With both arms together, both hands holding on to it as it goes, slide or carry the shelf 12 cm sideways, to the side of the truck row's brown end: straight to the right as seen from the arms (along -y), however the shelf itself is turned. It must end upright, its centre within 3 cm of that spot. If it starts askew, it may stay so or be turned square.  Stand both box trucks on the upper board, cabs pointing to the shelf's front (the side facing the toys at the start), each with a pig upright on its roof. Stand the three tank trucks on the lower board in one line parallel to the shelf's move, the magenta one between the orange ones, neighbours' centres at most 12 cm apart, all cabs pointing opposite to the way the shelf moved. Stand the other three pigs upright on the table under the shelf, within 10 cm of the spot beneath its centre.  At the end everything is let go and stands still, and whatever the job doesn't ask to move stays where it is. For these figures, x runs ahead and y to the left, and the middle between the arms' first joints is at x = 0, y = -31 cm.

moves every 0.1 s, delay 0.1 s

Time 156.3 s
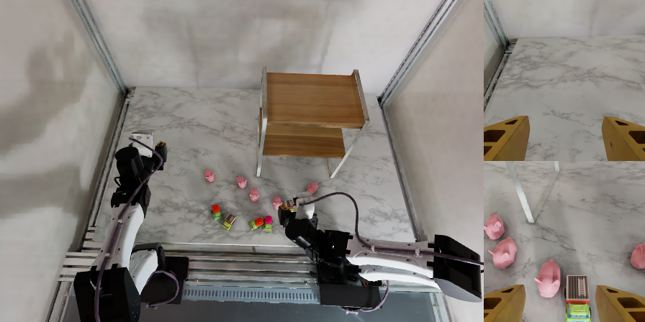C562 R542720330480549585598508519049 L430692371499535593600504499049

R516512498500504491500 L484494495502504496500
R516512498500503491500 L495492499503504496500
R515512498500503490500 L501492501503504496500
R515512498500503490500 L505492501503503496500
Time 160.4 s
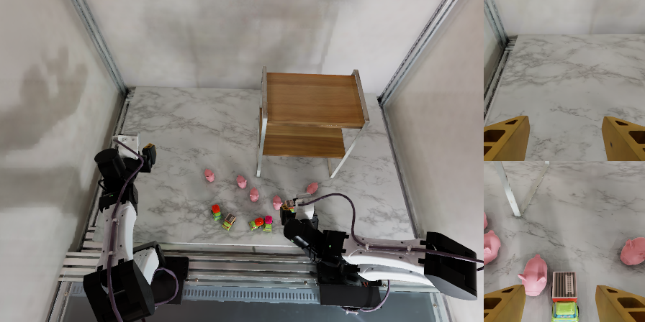C562 R544725331485551585599501516049 L422692369505536593600500495049

R500521508499497499500
R501522508
R502522507
R503521504
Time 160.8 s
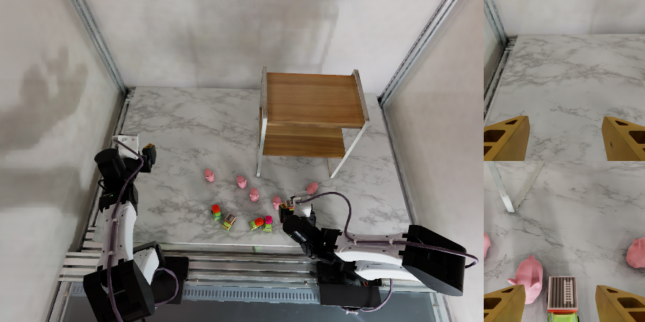C562 R544729334486551585599500516049 L422692369505536593600500495049

R503520502
R504517500499498499500
R505516500
R506515499
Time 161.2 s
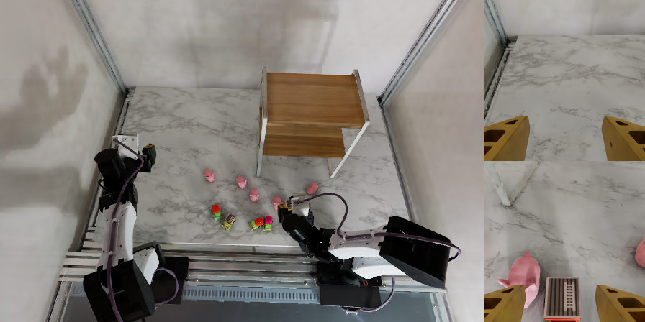C562 R544734336485551585598500517049 L422692369505536593600500495049

R508517498
R509516497
R509514496498499498500
R509512496498499497500
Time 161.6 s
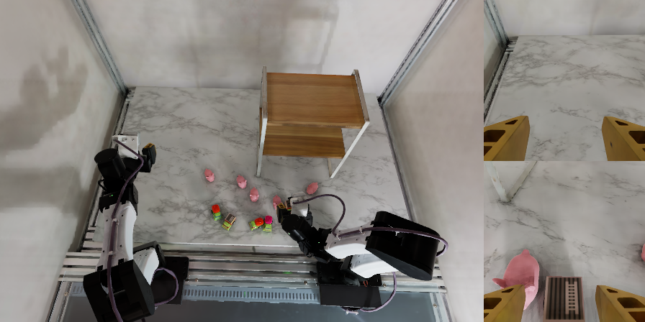C562 R543736336485551585598500517049 L422692369505536593600500495049

R509513496498499497500
R506509497499500498500
R501503499500500499500
R502501499
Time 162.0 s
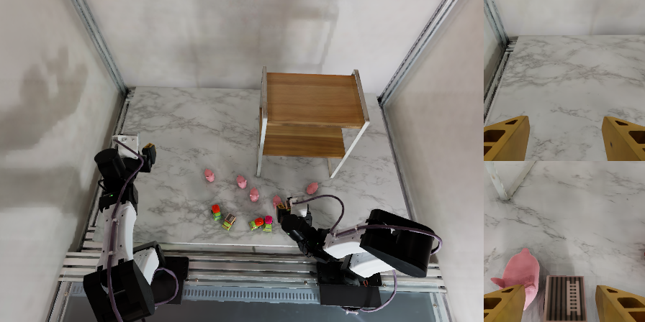C562 R543737337485551585598500517049 L422692369505536593600500495049

R502501499
R503502499
R503502500
R504502500
R504502500
R504502499
R503502499
R504502499
R504502499
R504502500
R504502500
R504502499
R504502499
R504502499
R504502500500501499466
R504502499500501499466
R504502499500501499482
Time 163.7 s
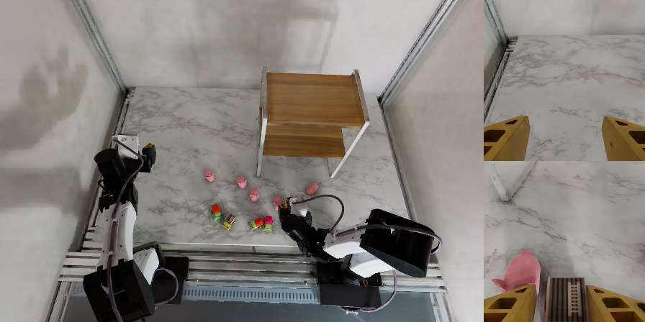C562 R543737337485551585598501517029 L422692369505536593600500495049

R504502499500501499491
R505502499500501499491
R504503499500501499491
R507491498499501496490
R509479497497501493490
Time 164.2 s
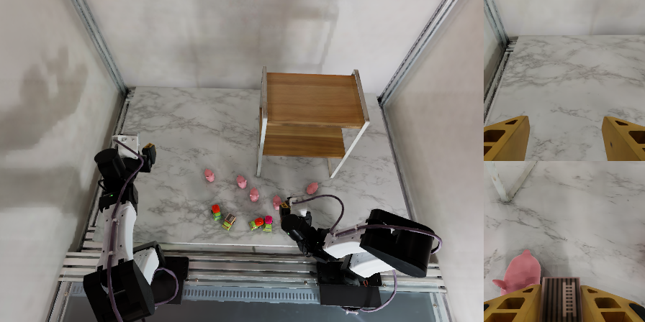C562 R543737337485551585598500517025 L422692369505536593600500495049

R509457497498500494490
R510446496498500494490
R515450500496500490490
R518457505494501487490
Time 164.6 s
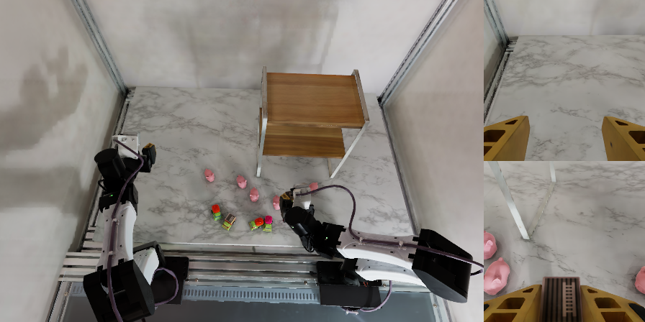C562 R540720338482546587598507517025 L422692369505536593600500495049

R518465512493501485490
R518467517492501487490
R516464518492501489490
R513459518493500491490
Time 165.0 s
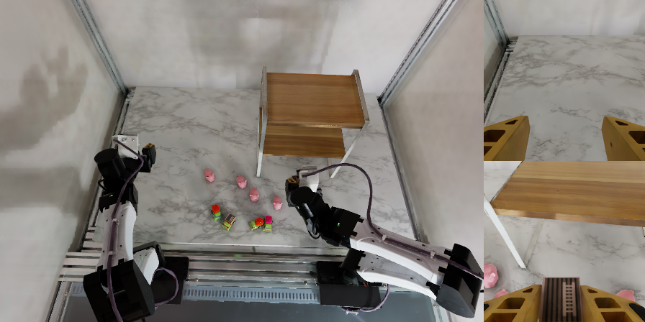C562 R544699345488548587599503512025 L422692369505536593600500495049

R513456514493500492490
R515457511493500492490
R519457505492501492490
R522457501492501492490
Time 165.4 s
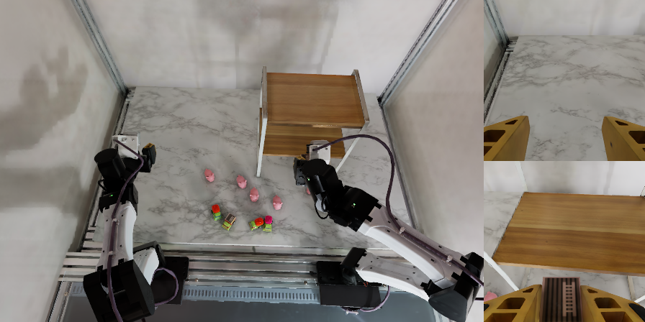C562 R547677352493548588600503507025 L422692369505536593600500495049

R525457495492501492490
R527459491492501492490
R526458489492500493490
R525457489493500494490
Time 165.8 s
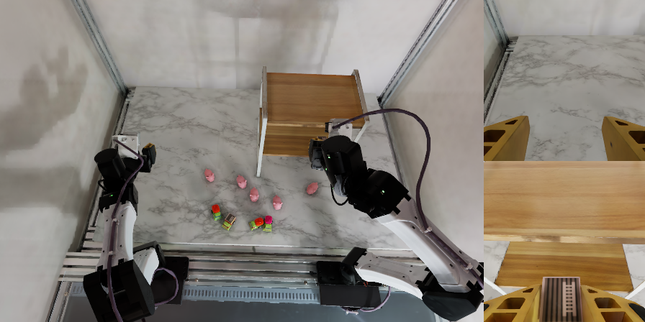C562 R554656352497547588600502502025 L422692369505536593600500495049

R518468502494499495490
R513480514495498496490
R507500520494498496490
R501510520494498496490
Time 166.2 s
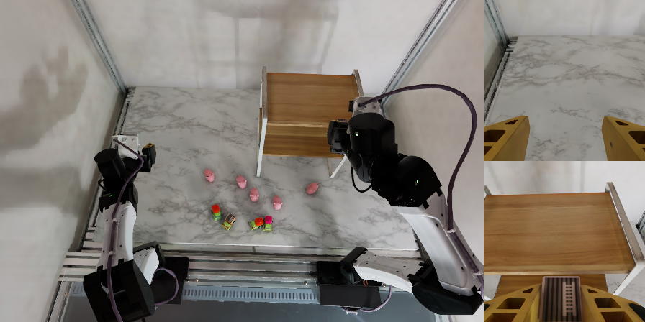C562 R561640353500546589600503498025 L422692369505536593600500495049

R497512511495496497490
R496507505497496498490
R497503501498496499490
R497502501499497500490
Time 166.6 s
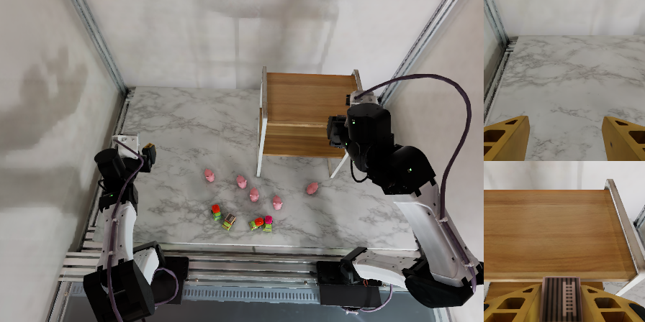C562 R562642358502550587600500498025 L422692369505536593600500495049

R498502501
R498502501
R498502501
R498502501
R498502501
R498502501
R498502501
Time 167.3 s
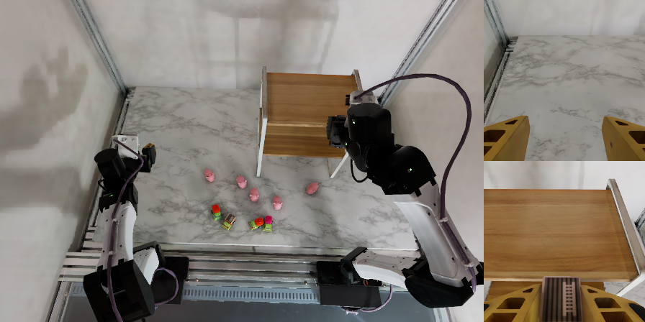C562 R562642358501550587600500499025 L422692369505536593600500495049

R499502501
hold
hold
hold
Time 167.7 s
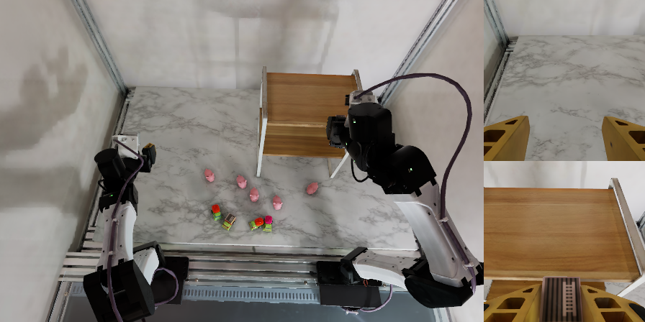C562 R562643358500550586600500500025 L422692369505536593600500495049

hold
R498501510
R497500519501499500490
R497501532
R496499541
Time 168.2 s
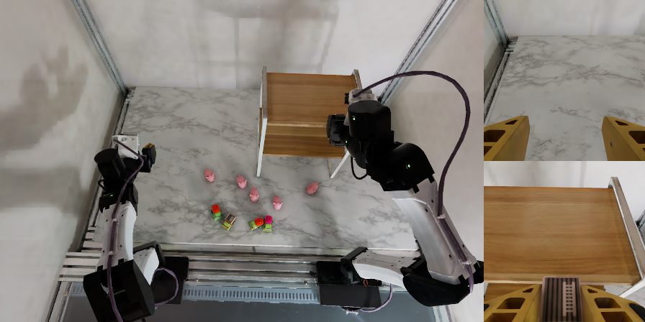C562 R562643360501551586600499500025 L422692369505536593600500495049

R496496546503499502490
R495493547504500502490
R495504542503500502490
R495515537501499501490
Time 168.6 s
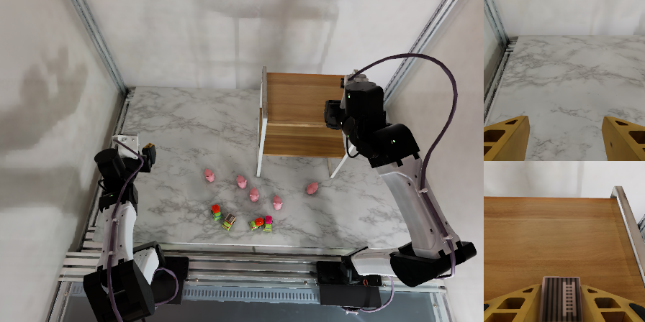C562 R563646374503553585600499497025 L422692369505536593600500495049

R497514522502499501490
R498512511503499501490
R497512504
R498508502502499501490
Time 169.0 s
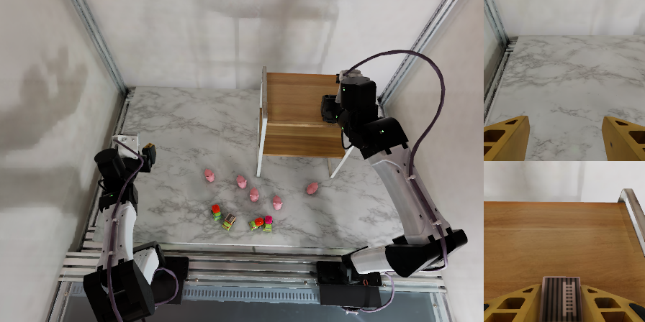C562 R563652381503553585600498497025 L422692369505536593600500495049

R500502499503500502490
R501502497
R500499499
R499496501
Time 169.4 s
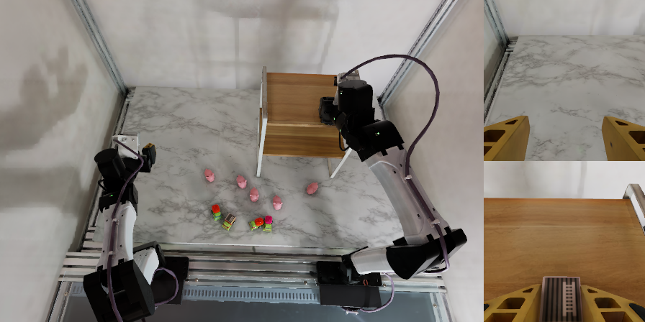C562 R563654382503552585600499498025 L422692369505536593600500495049

R499496501
R499496501
R500496501
R500496501
R499498501
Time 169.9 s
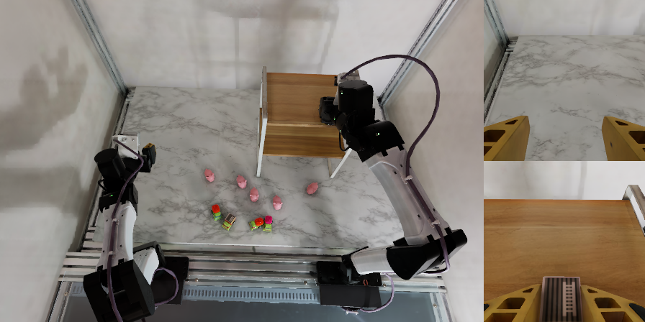C562 R563653382502552586600499498025 L422692369505536593600500495049

hold
hold
hold
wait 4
R499500501500500500530
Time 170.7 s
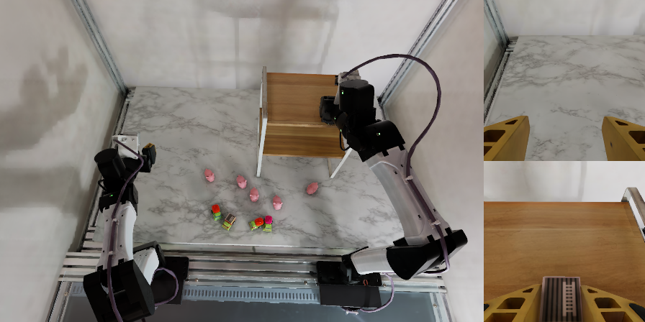C562 R563652382502551586600500498025 L422692369505536593600500495049

R499501501500500500530
R500501500500500500519
hold
hold
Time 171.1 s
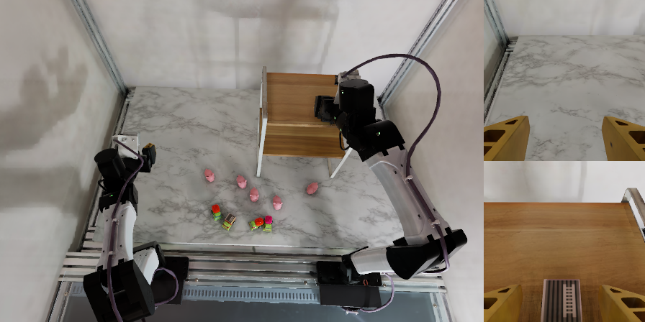C562 R563652382502551586600500498053 L422692369505536593600500495049

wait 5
R502495487499501499500
R504489475498502499500
R506484453498504499500
R509477435500505500500
R506479422501504500500
R506489420501504500500
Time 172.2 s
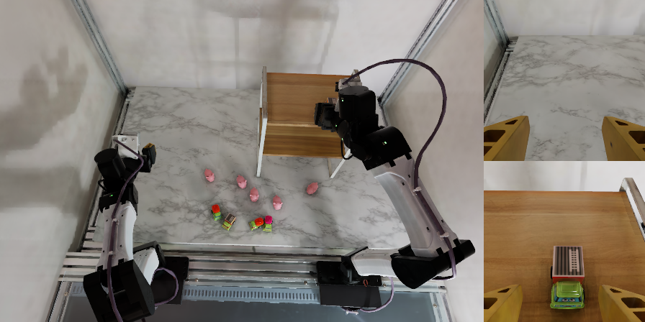C562 R562650374502553585600499498053 L422692369505536593600500495049

R489518437492498495500
R473542456484492489500
R460555474479489485500
R454560480479488484500
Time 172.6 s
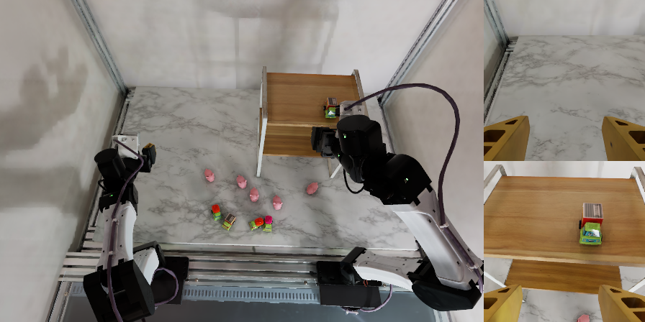C562 R552647352492553584600501508053 L422692369505536593600500495049

R453558481479487484507
R454552479481486487507
R455550477481485488507
R454548476481484489500
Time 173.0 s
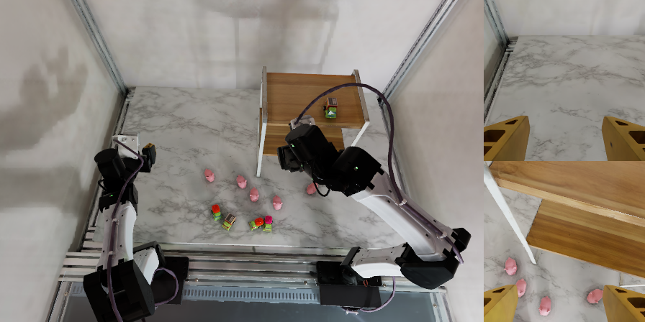C562 R535665348489571569596490526061 L422692369505536593600500495049

R455549473481483490505
R457550471481482490500
R460553469481481489506
R462555468481481488500
